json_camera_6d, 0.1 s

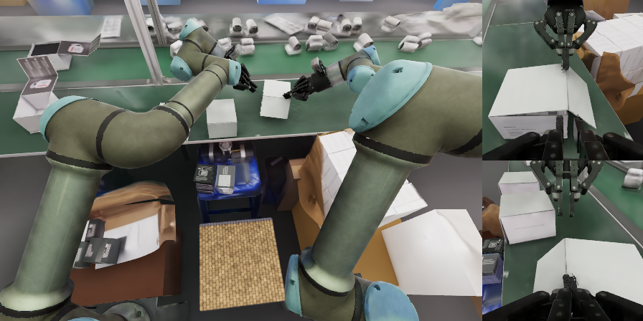R 190 -268 890, -78 22 58, 15 -84 52, 0. L 47 -297 883, 73 45 51, -16 84 -52, 14. Camera 737, 4 -52 -86
{"right": {"position": [0.190, -0.268, 0.890], "rotation": [-0.604, -0.495, -0.625, 0.150, -0.841, 0.520], "gripper": 0.000}, "left": {"position": [0.047, -0.297, 0.883], "rotation": [0.662, -0.299, -0.687, -0.157, 0.841, -0.518], "gripper": 0.014}}

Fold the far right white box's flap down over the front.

{"right": {"position": [0.188, -0.253, 0.888], "rotation": [-0.606, -0.493, -0.624, 0.151, -0.842, 0.518], "gripper": 0.000}, "left": {"position": [0.046, -0.298, 0.881], "rotation": [0.662, -0.299, -0.687, -0.156, 0.842, -0.517], "gripper": 0.015}}
